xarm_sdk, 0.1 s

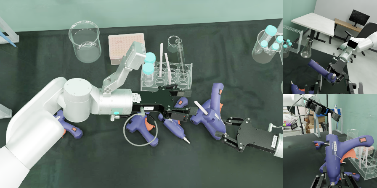R 407 -136 165, 36 93 -8, 93 -36 2, 29. L 432 -38 277, 6 -98 -20, -90 -14 41, 51. Camera 68 78 1071, 44 -1 -90, -2 -100 0
right.set_servo_cartesian([407.4, -136.4, 165.2, 165.0, -85.3, 83.7])
right.set_gripper_position(345)
left.set_servo_cartesian([432.3, -37.8, 277.1, 116.7, -63.0, -20.8])
left.set_gripper_position(614)

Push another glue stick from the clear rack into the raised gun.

right.set_servo_cartesian([408.1, -135.6, 170.6, 112.9, -83.7, 139.6])
right.set_gripper_position(0)
left.set_servo_cartesian([434.4, -35.4, 271.6, 103.4, -60.6, -10.6])
left.set_gripper_position(663)
